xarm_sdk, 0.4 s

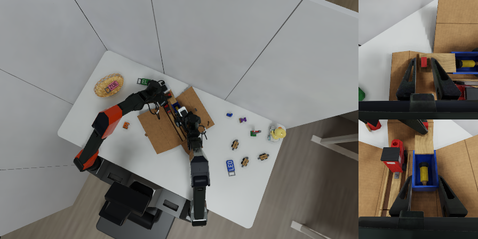R 474 -16 27, 53 70 -48, 80 -60 1, 40. L 535 74 47, 57 -41 -71, -59 -81 -1, 25. Camera 224 -130 1103, 19 8 -98, 41 -91 0
right.set_servo_cartesian([474.3, -15.6, 27.3, 179.3, -61.1, 53.7])
right.set_gripper_position(367)
left.set_servo_cartesian([534.6, 73.5, 46.7, -179.1, -44.7, -36.6])
left.set_gripper_position(228)

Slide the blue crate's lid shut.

right.set_gripper_position(264)
left.set_servo_cartesian([536.5, 74.9, 46.7, -179.0, -45.0, -36.9])
left.set_gripper_position(0)
